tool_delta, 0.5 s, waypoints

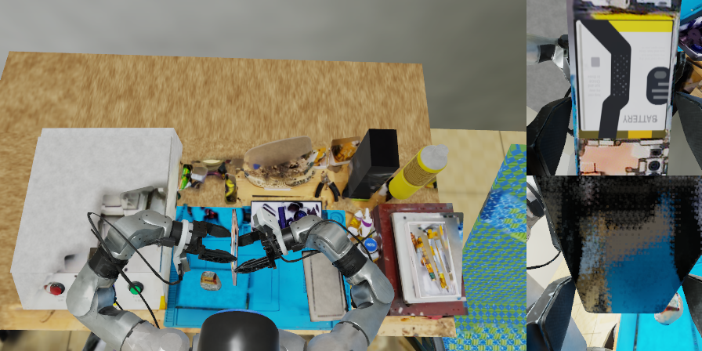R -54 859 127, -95 13 -29, -15 62 77, 73. L -67 833 146, 91 40 -14, -15 62 77, 73. Camera 1034, 0 94 34, 100 0 0

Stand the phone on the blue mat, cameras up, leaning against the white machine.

R498500499500500501459 L499501500500500500510
